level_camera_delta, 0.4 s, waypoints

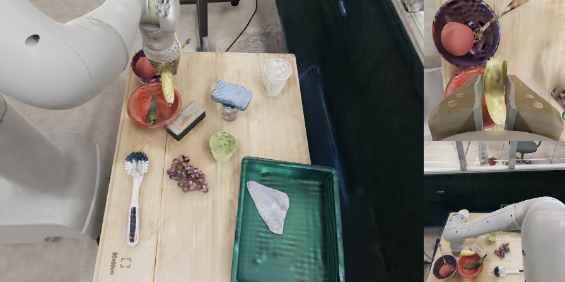R -130 710 600, -3 98 18, 100 3 -1, 31. Camera 853, 0 89 45, 100 0 0

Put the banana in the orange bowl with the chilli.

R469516485508486501469
